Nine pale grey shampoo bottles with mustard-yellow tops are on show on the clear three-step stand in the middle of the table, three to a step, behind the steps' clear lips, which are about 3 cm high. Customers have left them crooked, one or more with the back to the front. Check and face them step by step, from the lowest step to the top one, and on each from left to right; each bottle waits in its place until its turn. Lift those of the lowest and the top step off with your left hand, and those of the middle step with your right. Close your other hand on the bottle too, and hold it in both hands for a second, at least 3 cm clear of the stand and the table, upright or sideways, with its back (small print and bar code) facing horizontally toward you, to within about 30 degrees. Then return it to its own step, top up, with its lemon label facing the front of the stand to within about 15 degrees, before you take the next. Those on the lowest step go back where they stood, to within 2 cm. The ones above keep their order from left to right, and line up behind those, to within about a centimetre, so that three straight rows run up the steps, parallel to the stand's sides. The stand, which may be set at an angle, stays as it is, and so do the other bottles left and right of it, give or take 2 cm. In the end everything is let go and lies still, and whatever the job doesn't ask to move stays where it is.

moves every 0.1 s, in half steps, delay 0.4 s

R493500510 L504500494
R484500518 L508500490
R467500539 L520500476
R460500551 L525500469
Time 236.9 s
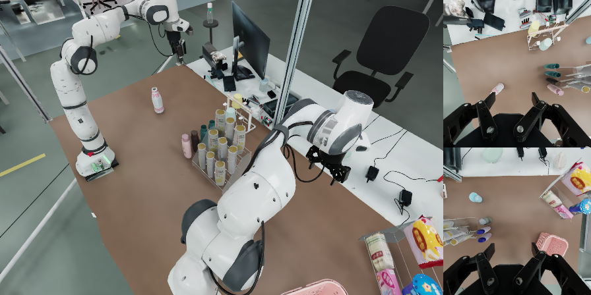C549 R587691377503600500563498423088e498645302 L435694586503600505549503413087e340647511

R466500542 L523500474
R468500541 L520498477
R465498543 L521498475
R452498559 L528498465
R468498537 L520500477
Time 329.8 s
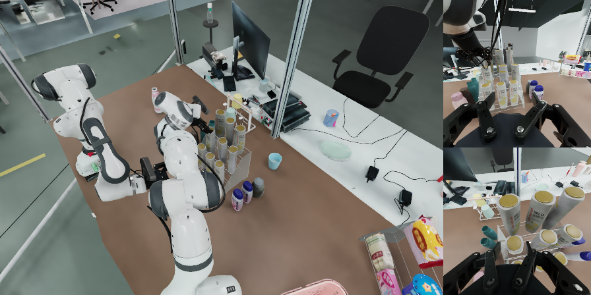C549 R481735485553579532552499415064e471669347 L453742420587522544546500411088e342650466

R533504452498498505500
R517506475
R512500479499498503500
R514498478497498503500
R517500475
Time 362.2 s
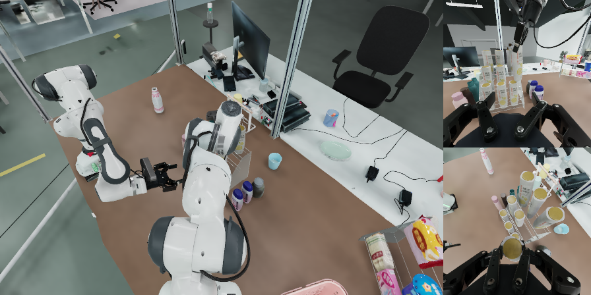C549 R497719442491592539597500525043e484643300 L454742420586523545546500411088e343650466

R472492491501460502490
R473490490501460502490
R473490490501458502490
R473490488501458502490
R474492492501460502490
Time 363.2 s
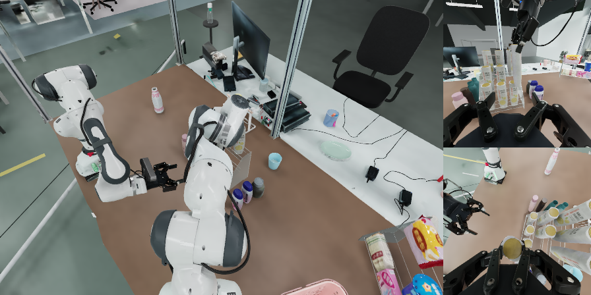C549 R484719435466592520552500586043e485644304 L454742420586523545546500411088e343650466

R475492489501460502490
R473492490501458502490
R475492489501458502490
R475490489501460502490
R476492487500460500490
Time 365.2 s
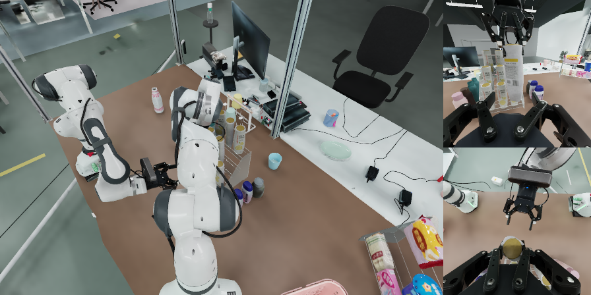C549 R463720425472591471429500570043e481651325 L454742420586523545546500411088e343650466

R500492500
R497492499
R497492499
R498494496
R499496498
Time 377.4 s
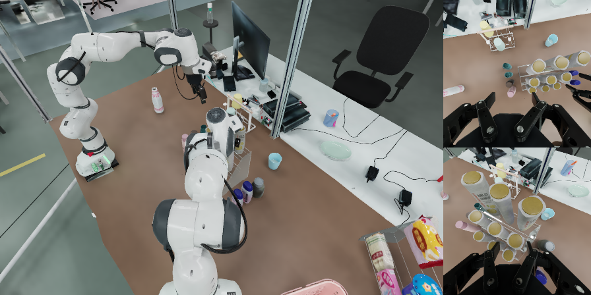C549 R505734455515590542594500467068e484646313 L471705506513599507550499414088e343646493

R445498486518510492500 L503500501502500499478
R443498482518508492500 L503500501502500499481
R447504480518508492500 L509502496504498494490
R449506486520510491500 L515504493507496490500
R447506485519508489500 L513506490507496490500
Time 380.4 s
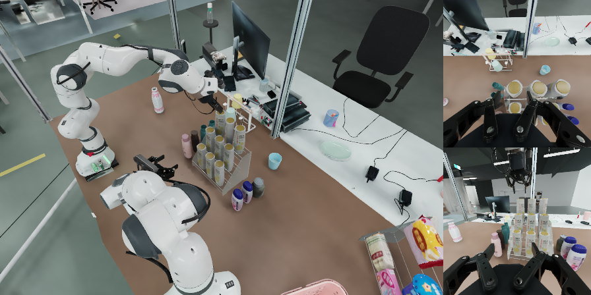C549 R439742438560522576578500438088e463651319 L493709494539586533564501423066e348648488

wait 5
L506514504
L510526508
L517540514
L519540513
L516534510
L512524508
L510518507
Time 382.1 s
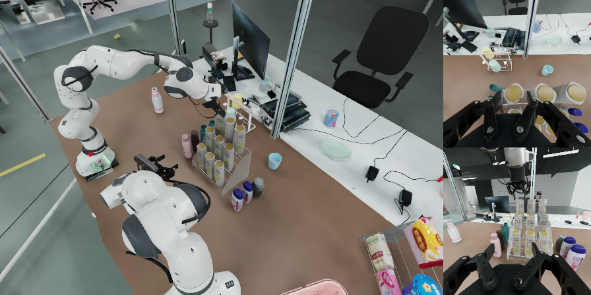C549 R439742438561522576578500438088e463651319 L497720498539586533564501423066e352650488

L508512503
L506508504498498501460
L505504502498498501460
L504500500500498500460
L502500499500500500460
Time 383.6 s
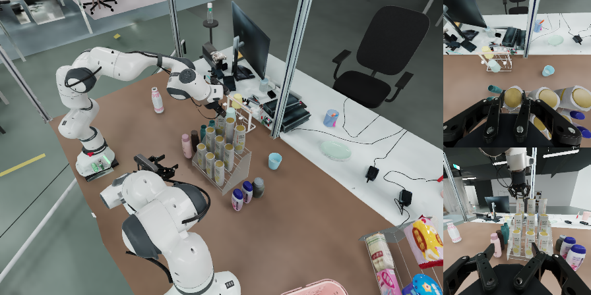C549 R439742438561522576578500438088e463651319 L499721499539586533564501423042e354651488

L500432500497524499490
L496436502500528500490
L497448493500536500490
L494460487497540499490
R498502501 L487472495499540498490
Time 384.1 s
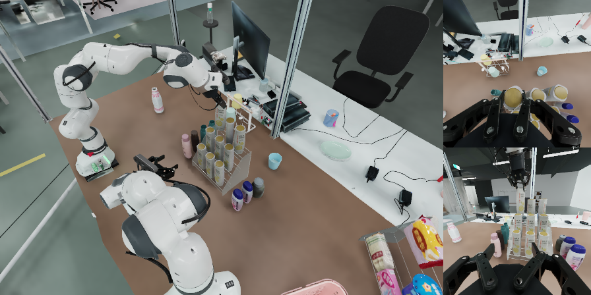C549 R439742438561522576578500438088e463651319 L500704499543586528554500416042e351649489

L478492481500542500490
L478496475499540498490
L473494475497540499490
R497502499 L471492476499540498490
R497500499498498501500 L470494474499540498490
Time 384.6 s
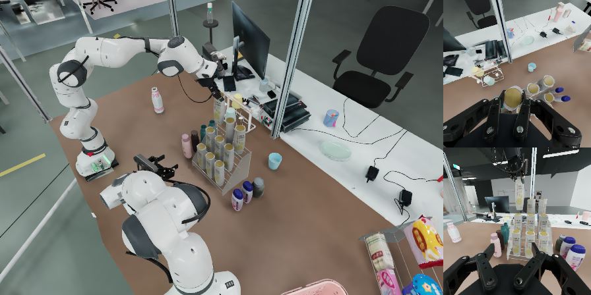C549 R439742438561522576578500437088e463651319 L498695497549586513524501403042e345647492

L470494474499540498490
L470494474497540499490
L469494477497540499490
L469494475499540498490
L468494473499540498490
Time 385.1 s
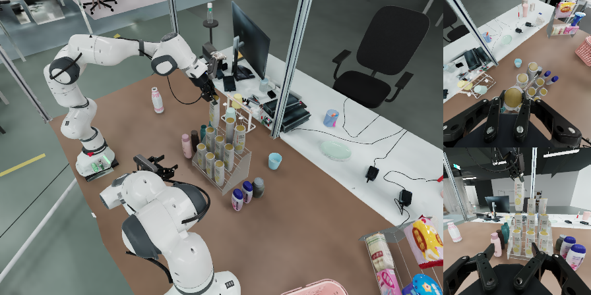C549 R439742438561522576578500438088e463651319 L492695491551586496491501400042e339645493

L469492475500540500490
L469492477498540501490
L471492476497540499490
L472492473497540499490
L472492473499540498490
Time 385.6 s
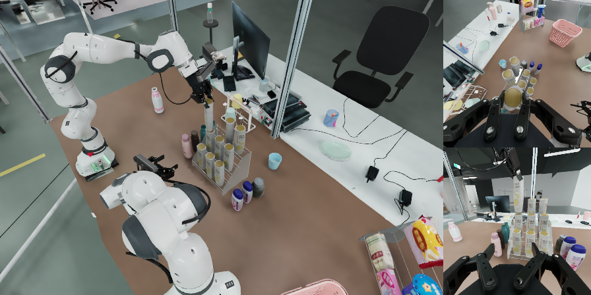C549 R439742438560523576579500438088e463650318 L485695485546586478456501410042e334643493

L472490473500540500490
L475492474498538501490
L475494474498540501490
L477492473499540498490
L475492474499538498490
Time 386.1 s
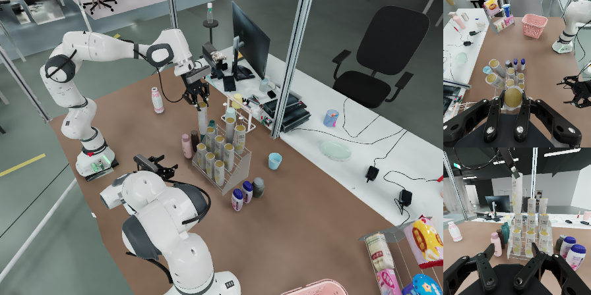C549 R439742438560523576579500438088e463650318 L477695477533586462424501435042e334643494

L474496472498538501490
L474502472498540501490
L477508473498540501490
L475512474499540498490
L472514473500540500490
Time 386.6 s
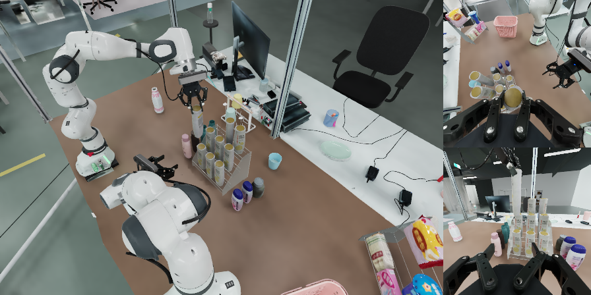C549 R439742438560523576579500438088e463650318 L470695470518586452406500466042e338644494

L475516474500538500490
L476516476500540500490
L476518476500540500490
L473516475500540500490
L473516475500538500490
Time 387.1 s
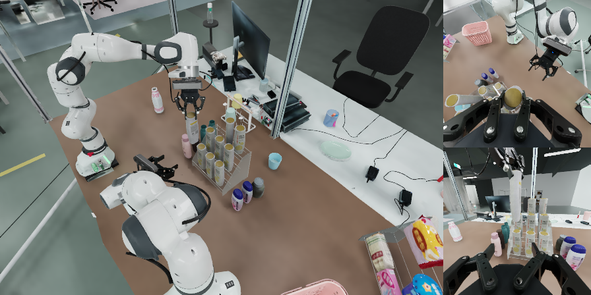C549 R439742438560523576579500438088e463650318 L463700463499586449400500502042e344646493

L474516477500538500490
L474518477500540500490
L474518477500540500490
L474518477500540500490
L475516479502540499490
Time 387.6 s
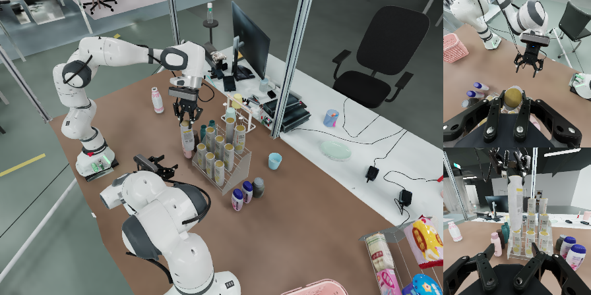C549 R439742438560523576579500438088e463650318 L456706456481586452407500537042e350649492

L476514480502536499490
L485508487502522499490
L487506491500520500490
L488506492500524500490
L488508488501524502490
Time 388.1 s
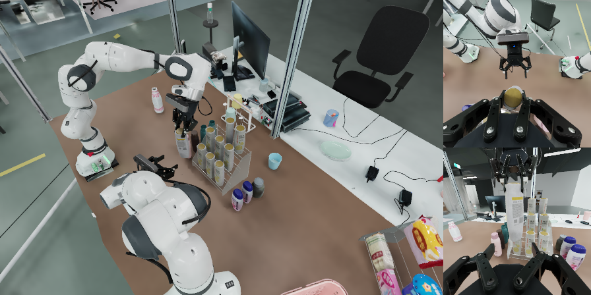C549 R439742438560523576579500438088e463650318 L449712450465586462427500568042e356652490

L494504492500514500490
L493500499500516500490
L491502500499522498490
L490506493502524499490
L495504494502518499490
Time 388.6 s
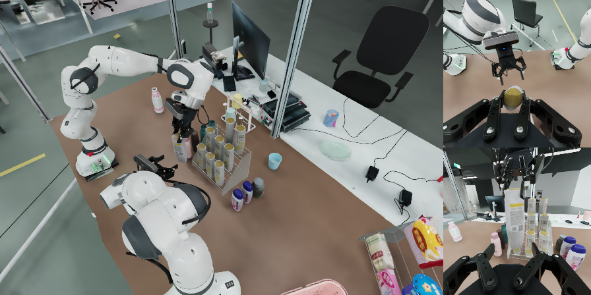C549 R439742438560523576579500438088e463650318 L446716447458585470441500581042e360654488

L493500499502516499490
L494498501500518500490
L496498500501512502490
hold
L501494502
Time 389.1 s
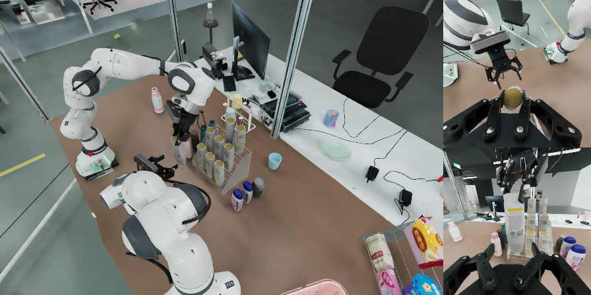C549 R439742438560523576579500438088e463650318 L445718446454586477456500590042e362656486

L496492502
L496494502
L498494501
hold
hold
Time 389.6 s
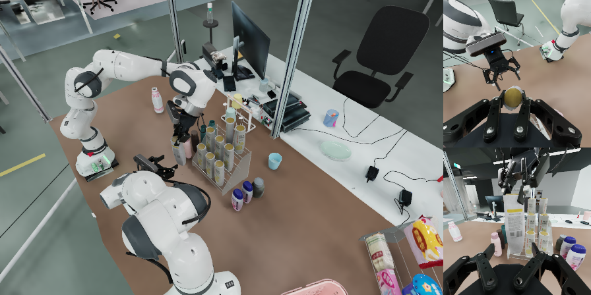C549 R439742438560523576579500438088e463650318 L444718445452585480461500592042e364657486

hold
R509504511
R518508520
R528514533
R527516536
R521512532
R512508521
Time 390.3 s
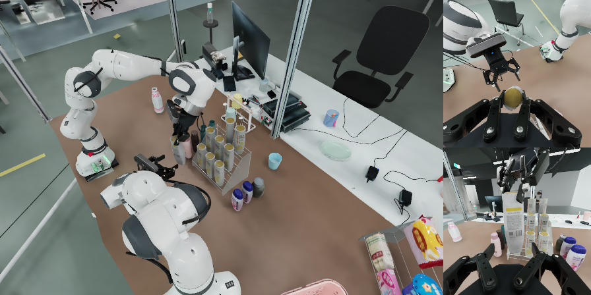C549 R439742438560523576579499438088e463650318 L444717446452585480462500592042e364657486

R510506517501500502487
R509506516501500502487
R510506517500500500490
R508506516
R507506515
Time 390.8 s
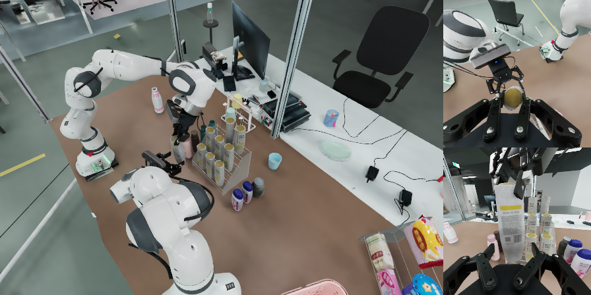C549 R446745445560523576579499438087e465652322 L444717446452585480462500592042e364657486

R505504511
R504504509
R503504512
R503506512500500500460
R502506508500500500460
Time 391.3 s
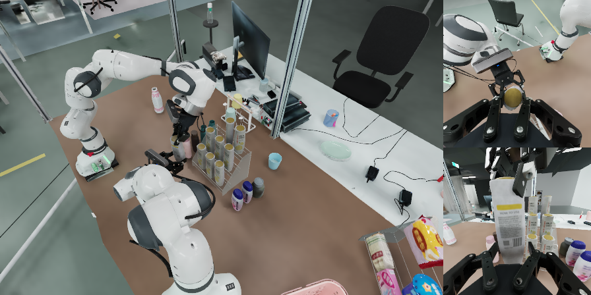C549 R448745448560523576578500438075e465652324 L444717446452585480462500592042e364657486

R499502503500500500460
R498500501500500500460
R498500501500500500460
R500500500500500500460
R500500500500500500460
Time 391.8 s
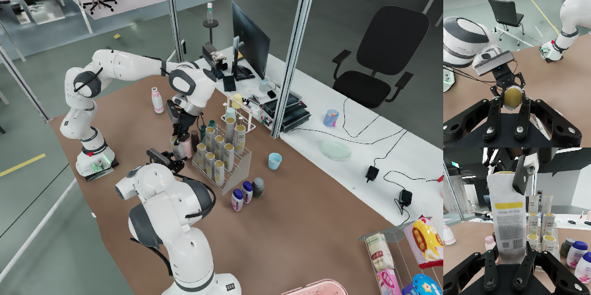C549 R449746450560523576578499438063e465653325 L444717446452585480462500592042e364657486

hold
R501500502
R500500500
hold
hold
R501500502
R500500500
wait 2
R500500500
R500500500500500500536
R500500500500500500536
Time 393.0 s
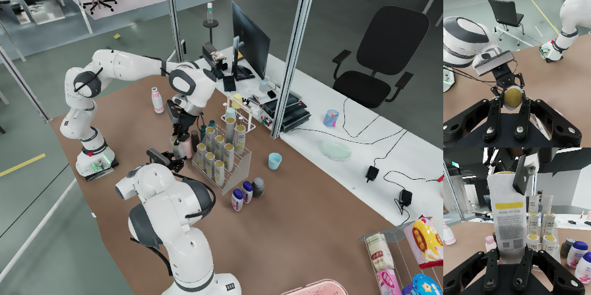C549 R449746450560523576579500438053e465653325 L444717446452585480462500592042e364657486

R500500500500500500536
R500500500500500500527
R495500494500500500519 L500500500499492498490
R490498487500500500510 L499500498499482498490
R478492471 L500496500499470498490
R469484457 L498492501500462500490
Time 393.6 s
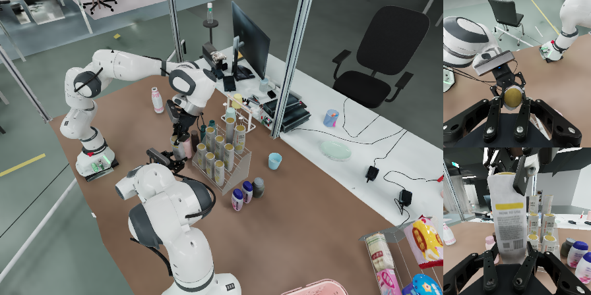C549 R449746450560523576579500438073e465653325 L444717446452585480462500592042e363657486

R466482450 L506484504500460500490
R469484452 L508478507500460500490
R481492469 L516470517499460498490
R488494479 L519466522497460499490
R496498491 L527464530498460501490
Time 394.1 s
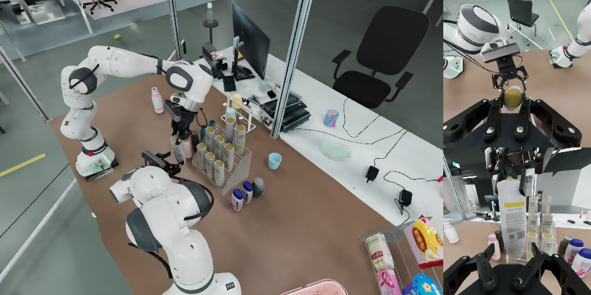C549 R444744444560523577579500438088e464652322 L445716446458586470441500581042e358653488

R500496496 L530466532500460500490
L535466532500460500490
L533464533499460498490
L533464538499460498490
L535466537500460500490
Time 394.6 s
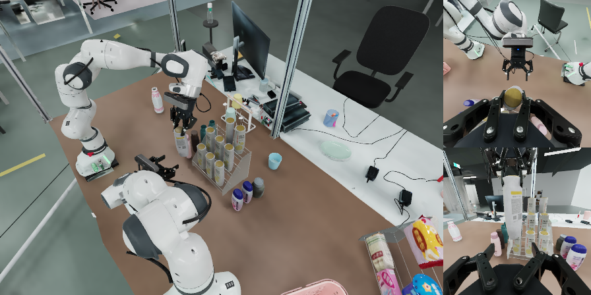C549 R439743438560523576579500438088e463650319 L450708451471586457416500555042e352650491

L532466536500460500490
L536468536499460498490
L535474537499460498490
L532480536500460500490
L535492537500460500490
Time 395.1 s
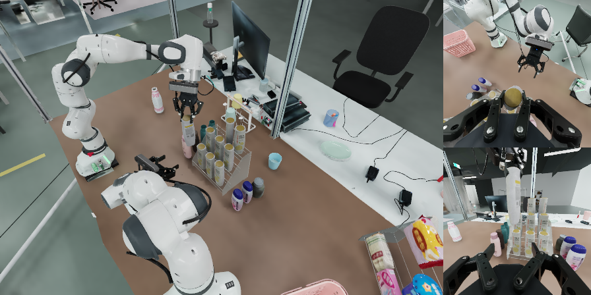C549 R440742438560523576579500438088e464650318 L459699461489586450402500521042e348648494

L535496537499460498490
L534500540499460498490
L533500538499460498490
L535498537500460500490
L537502538502460499490
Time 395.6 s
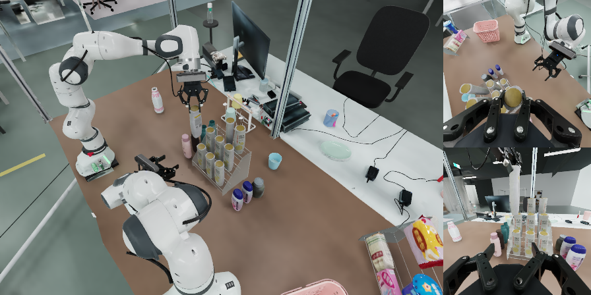C549 R440742438560523576579500438088e464650318 L469694471508586449401500484042e345647495

L539500537502460499490
L536500536502460499490
L536500536502460499490
L538500535502458499490
L539500533502460499490
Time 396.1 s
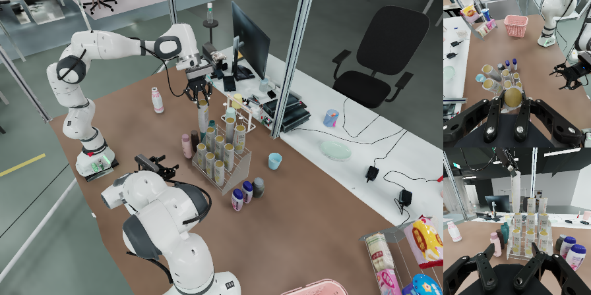C549 R440742438560523576579500438088e464650318 L479694480526586455413500450042e342646495

L540500534502460499490
L543500535502460499490
L543498535502460499490
L535498528502460499490
L530498526502460499490
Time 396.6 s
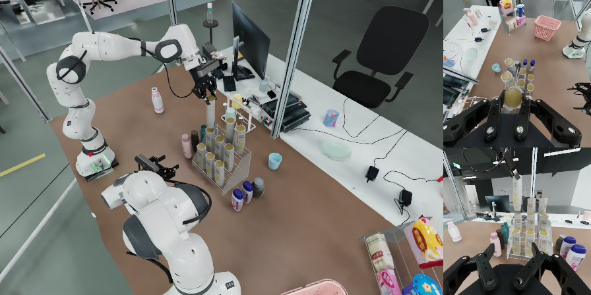C549 R440742438560523576579500438088e464650318 L488694489540586468437500422042e342646495

L520506519502460499490
L516514517502460499490
L509538511502460499490
L505556506503460497490
L502570504503466497490
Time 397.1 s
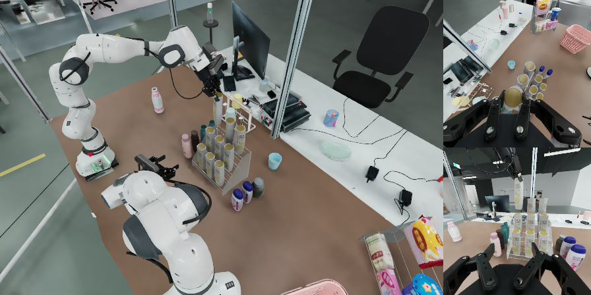C549 R440742438560523576579500438088e464650318 L497695497548586484470499405042e345647495

L499568503503474497490
L499548507502484499490
L503536505502492499490
L503532501
L501532502
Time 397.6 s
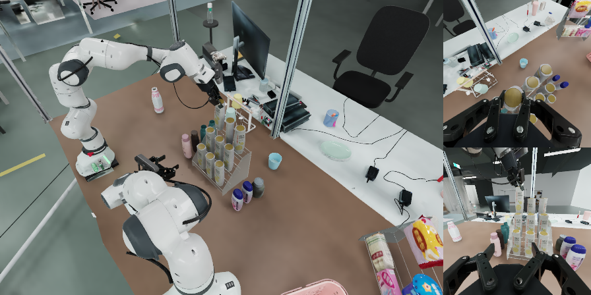C549 R440742438560523576579500438088e464650318 L499706498551586500501500400042e345647493

L501526502
L503512501
L503508501
L503510501
L501514502
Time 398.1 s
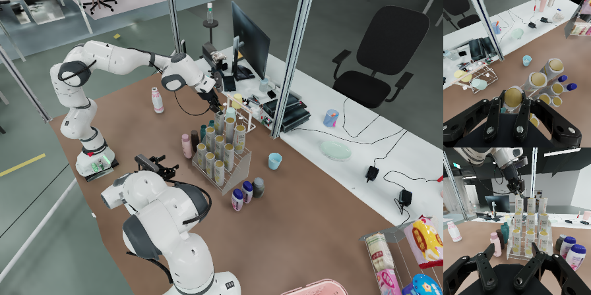C549 R440742438560523576579500438088e464650318 L498718499550586504508500400042e347647493

L503514501
L501510502
L503506501
L503506501
hold
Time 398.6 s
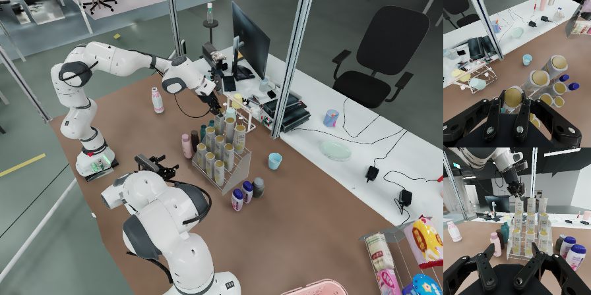C549 R440742438560523576579500438088e464650318 L498722499550586504508500400042e348648493

hold
hold
hold
hold
hold
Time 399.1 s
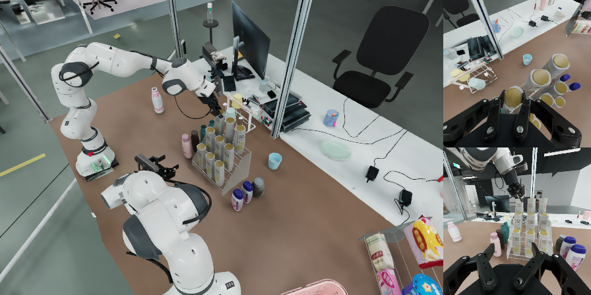C549 R440742438560523576579500438088e464650318 L498723499551586504508500400042e348648493

hold
L499500503500500500522
L499500503500500500522
L499500503500500500522
L499500498500500500516
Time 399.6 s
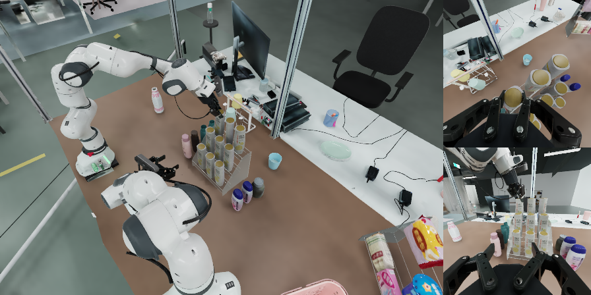C549 R440742438560523576579500438088e464650318 L498723499551586505508500400042e348648493

L491484495500500500508
L485470496
L472446497498504501500
L466436494499508503500
L475456494499506503500
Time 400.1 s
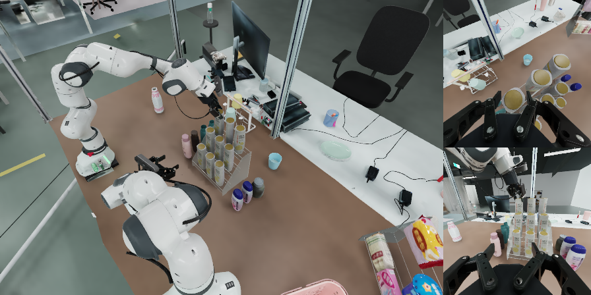C549 R440742438560523576579500438088e464650318 L498723499551586505508501400064e347648493

L496478486500516504506
L513494481499530507506
L529492471497538508505
L534492469499538507500
L537500465499534507500
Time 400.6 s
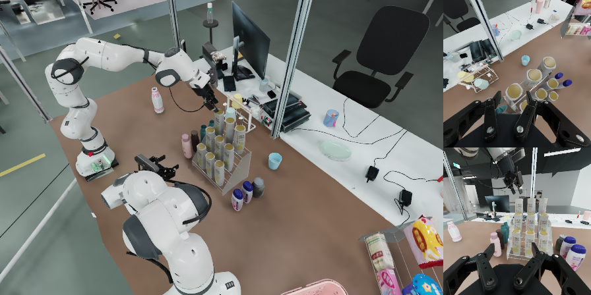C549 R440742438560523576579500438088e464650318 L493711498551586503503501400064e341645493

L531502471499528507500
L524496480500522504500
L514494487499512503500
L511498486499512503500
L510500489499516503500
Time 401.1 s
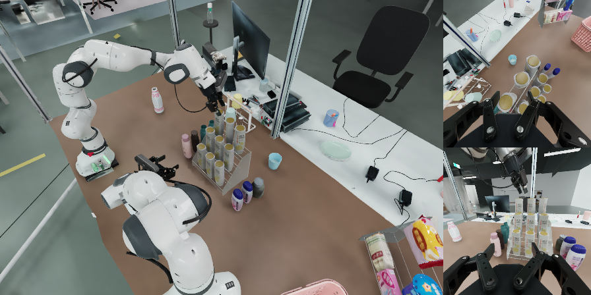C549 R440742438560523576579500438088e464650318 L500711491544589488473501404070e350649493

L512498488499518503500
L510498489500516504500
L508496488499512503500
L510496489499514503500
L509498491499518503500
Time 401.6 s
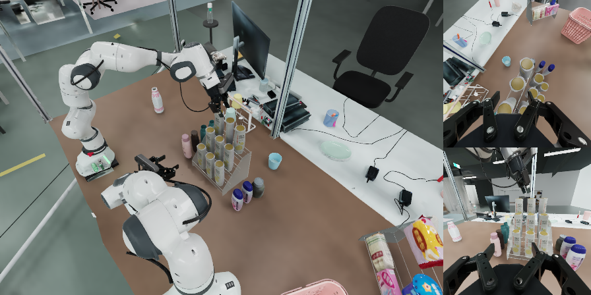C549 R440742438560523576579500438088e464650318 L504711488540590483459501409070e357652493

L506498493499512503500
L502496495
L497496495
L497498499
hold
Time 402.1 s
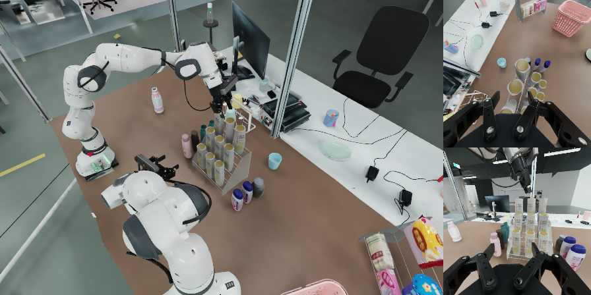C549 R440742438560523576579500438088e464650318 L506711486535591479448501415070e361655494

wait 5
L504512494
L507526490501500502500
L514540487
L517542490
L515534493
L510524498
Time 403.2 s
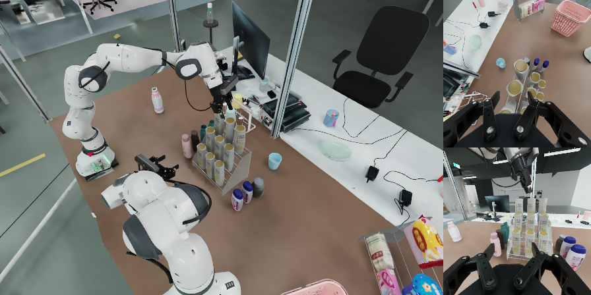C549 R440742438560523576579500438088e464650318 L506712485535591478447500415070e362656494

L510518498
L509518496
L509518496
L508516498
L508512498
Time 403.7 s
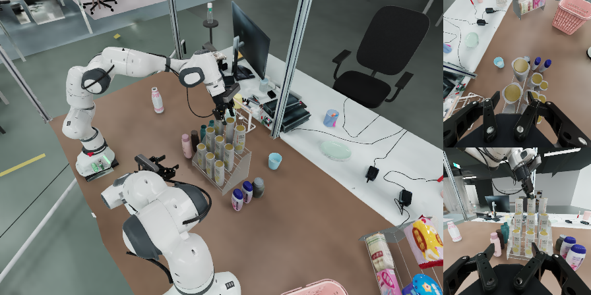C549 R440742438560523576579500438088e464650318 L508720483534591478447499415070e365658494

L507512497
L507512497
L506508499502500499460
L504504500502500499460
L503500501500500500460
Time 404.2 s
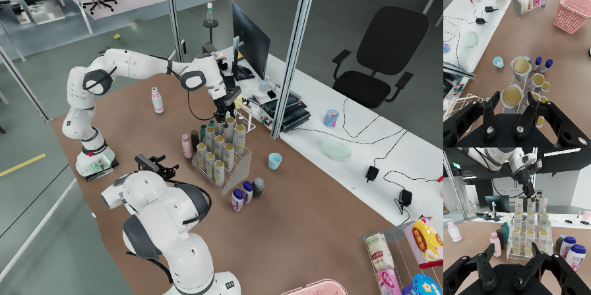C549 R440742438560523576579500438088e464650318 L510724482534591478447499415070e367659494

L503500501500500500460
L503500501500500500460
L502500499500500500460
L502500499500500500460
L502488499500500500460
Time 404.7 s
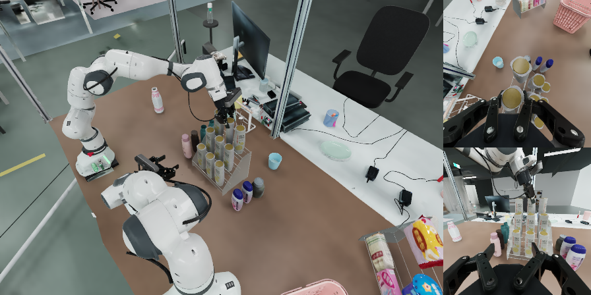C549 R440742438560523576579500438088e464650318 L510725481534591478447500415046e367659493

L502476499
L502446499
L501426502
L499434503
L497440503
